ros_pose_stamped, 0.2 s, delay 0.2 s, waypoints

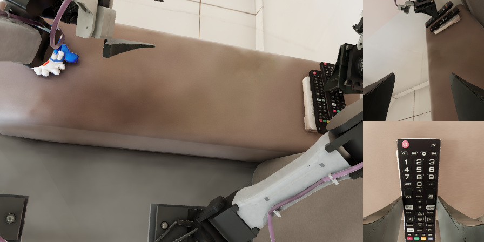R 344 -542 246, 28 -1 -96, -1 -100 1, 44. L 341 -58 368, -8 -99 8, -81 2 -58, 75. Camera 11 15 868, 29 -25 -92, 5 -96 27
right_pose: {position: {x: 0.3440, y: -0.5416, z: 0.2463}, orientation: {x: 0.990, y: -0.004, z: 0.142, w: 0.007}}
right_gripper: {position: 0.0444}
left_pose: {position: {x: 0.3406, y: -0.0579, z: 0.3678}, orientation: {x: 0.285, y: -0.615, z: 0.639, w: 0.363}}
left_gripper: {position: 0.0749}

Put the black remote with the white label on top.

right_pose: {position: {x: 0.3376, y: -0.5364, z: 0.2303}, orientation: {x: 0.992, y: -0.007, z: 0.127, w: 0.000}}
right_gripper: {position: 0.0000}
left_pose: {position: {x: 0.3405, y: -0.0577, z: 0.3674}, orientation: {x: 0.286, y: -0.615, z: 0.639, w: 0.364}}
left_gripper: {position: 0.0742}
